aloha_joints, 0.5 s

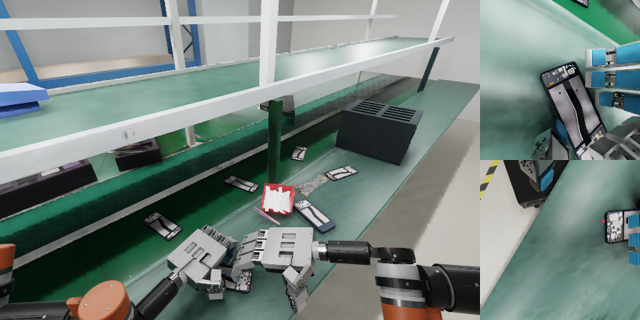R joints 156 -75 -3 93 33 -15 -152, 453 -90 50, -2 -26 -97, -79 -59 18, 141, tips -101 -33 150, -163 -199 128, -135 -219 125, -106 -237 123. L joints -138 -85 -2 93 38 -55 102, 509 78 17, 11 9 -99, 99 -5 11, 47, tips -100 58 140, -113 138 143, -71 128 132, -42 139 125. Torso joints 450. Base. Camera 122 0 649, 85 2 -52, 1 -100 -2
[-2.410, -1.475, -0.031, 1.623, 0.667, -0.954, 1.772, 0.32, -0.100, 0.058, 0.140, -0.113, 0.138, 0.143, -0.071, 0.128, 0.132, -0.042, 0.139, 0.125, 2.731, -1.301, -0.051, 1.618, 0.568, -0.265, -2.646, 1.00, -0.101, -0.033, 0.150, -0.163, -0.199, 0.128, -0.135, -0.219, 0.125, -0.106, -0.237, 0.123, 0.450, 0.000, 0.000, 0.000]

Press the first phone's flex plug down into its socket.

[-2.410, -1.475, -0.031, 1.623, 0.667, -0.954, 1.772, 0.31, -0.100, 0.058, 0.140, -0.114, 0.138, 0.143, -0.071, 0.129, 0.133, -0.043, 0.140, 0.126, 2.717, -1.304, -0.052, 1.607, 0.559, -0.259, -2.650, 1.00, -0.101, -0.034, 0.149, -0.163, -0.199, 0.128, -0.135, -0.219, 0.125, -0.105, -0.237, 0.123, 0.450, 0.000, 0.000, 0.000]
